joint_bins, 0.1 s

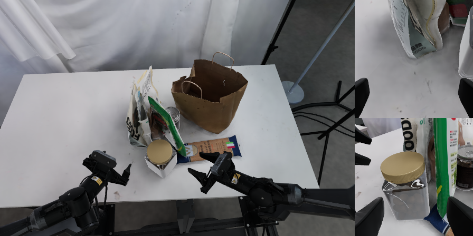R joints 70 48 -6 41 -24 -25, 140 -79 183, 55 77 -32, 78 -61 -14, 67. L joints -65 34 -13 50 45 -57, 179 215 152, 73 -24 -64, -46 -87 -20, 100. Camera -100 -9 905, 51 -1 -86, -6 -100 -2

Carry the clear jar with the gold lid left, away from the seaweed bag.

132 136 126 127 123 129 165 119 131 128 132 131 122 255
